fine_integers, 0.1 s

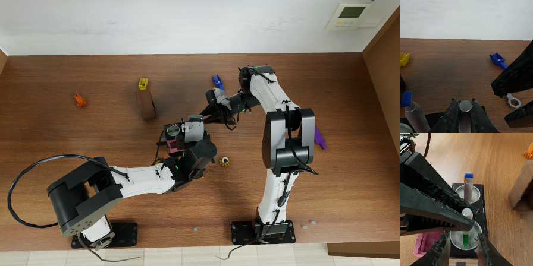R 339 -68 178, -18 89 -43, 98 21 2, 23. L 329 -32 164, 97 0 -24, 0 -100 1, 12. Camera -46 -36 878, 43 -2 -90, -2 -100 2
33889,-6765,17763,-13267,-16594,-8629,2283,32874,-3167,16381,24636,79,19361,1188

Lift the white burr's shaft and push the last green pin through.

34361,-7849,16769,-13572,-16750,-8433,2384,32877,-3174,15563,24851,47,19369,1008
